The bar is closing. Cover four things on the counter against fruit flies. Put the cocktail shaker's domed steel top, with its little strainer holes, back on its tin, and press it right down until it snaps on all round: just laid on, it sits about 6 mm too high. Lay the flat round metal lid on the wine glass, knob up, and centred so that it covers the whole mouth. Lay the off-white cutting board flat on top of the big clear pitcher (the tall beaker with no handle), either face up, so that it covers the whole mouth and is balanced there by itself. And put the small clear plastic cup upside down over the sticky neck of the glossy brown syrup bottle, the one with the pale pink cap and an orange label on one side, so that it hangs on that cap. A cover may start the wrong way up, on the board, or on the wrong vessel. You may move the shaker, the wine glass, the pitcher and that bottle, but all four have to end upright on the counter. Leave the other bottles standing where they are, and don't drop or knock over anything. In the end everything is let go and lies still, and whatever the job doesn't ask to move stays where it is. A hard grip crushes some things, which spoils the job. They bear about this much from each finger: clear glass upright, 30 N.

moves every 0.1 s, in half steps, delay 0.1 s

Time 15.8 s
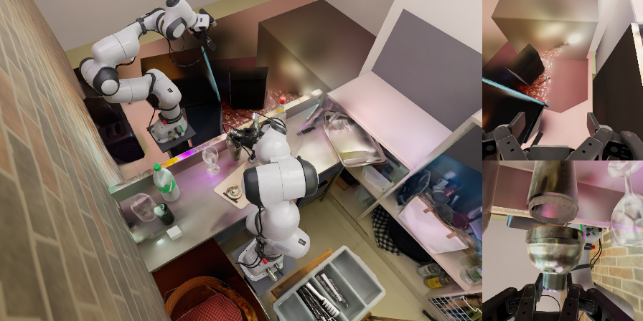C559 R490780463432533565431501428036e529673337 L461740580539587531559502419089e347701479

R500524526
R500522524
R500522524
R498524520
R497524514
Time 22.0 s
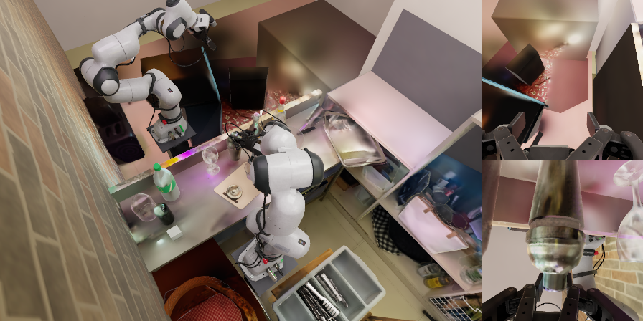C559 R491789465433533566430501428036e535675347 L461740580539587531559502419089e347701479

R498530498
R498530500
R498524500
R498524500
R500524500
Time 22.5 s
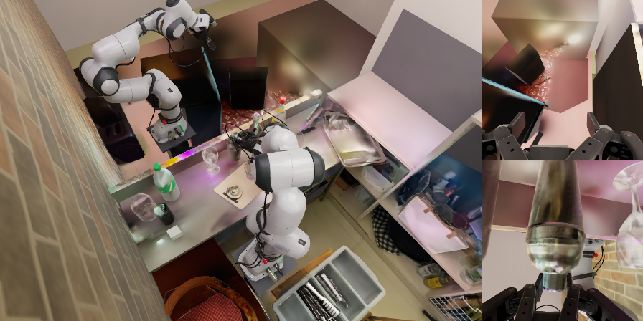C559 R491791465432534566430501428036e536676349 L461740580539587531559502419089e347701479

R500524500
R500524500
R500524500
R500522500
R500522500
R498518500
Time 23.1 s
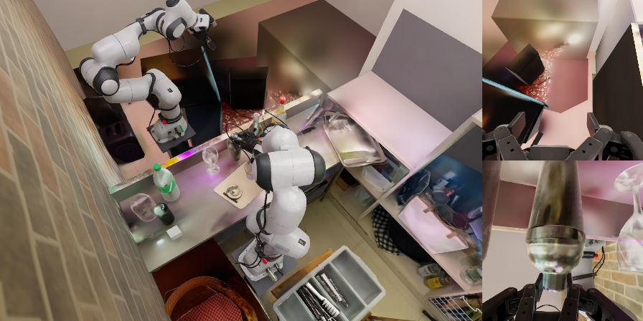C559 R491792465433533566430501428036e537676349 L461740580539587531559502419089e347701479

R498514498
R498514496
R498514496
R498512496
R498512496
R498512496
R498512496
R498512496
R498512496
R498512496
R498508496
R498504496
R498504496
R498504496
R498504496498500498522
R498504496498500498522
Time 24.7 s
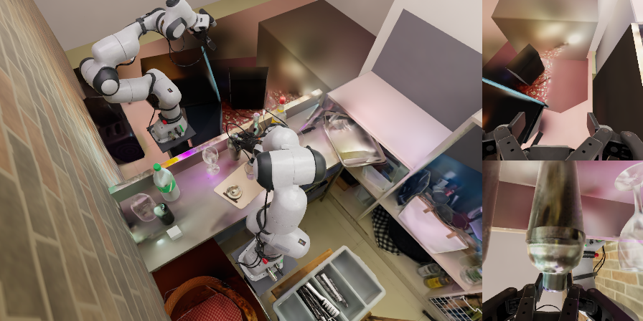C559 R491792465432532566430501428036e537676350 L461740580539587531559502419089e347701479

R498504496498500498522
R498502496498500500515
R498492500
R500488502
R500488502
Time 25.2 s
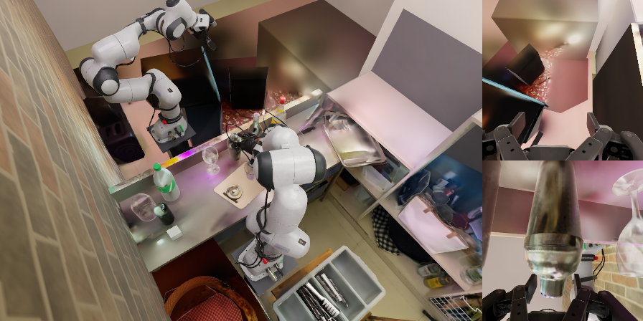C559 R491794464433534566430500428058e538677351 L461740580539587531559502419089e347701479

R500488502
R500488502
R500488502
R500488502
R500488502
R500490502
R502492500
R502494500
R502494498
R502496498
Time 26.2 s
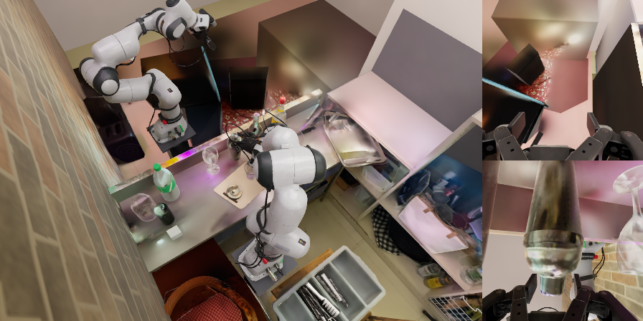C559 R490793465432534566430500428058e538677351 L461740580539587531559502419089e347701479

R502496498
hold
R502502496
R500504496
R501504494
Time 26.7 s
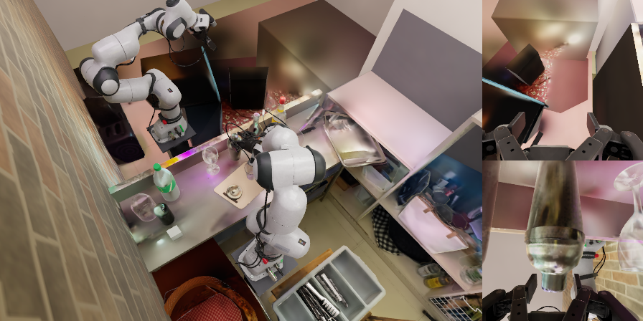C559 R491792465433533566430500429058e537676350 L461740580539587531559502419089e347701479

R501504494
R500504496
R500504496
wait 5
R520476482
R537454465
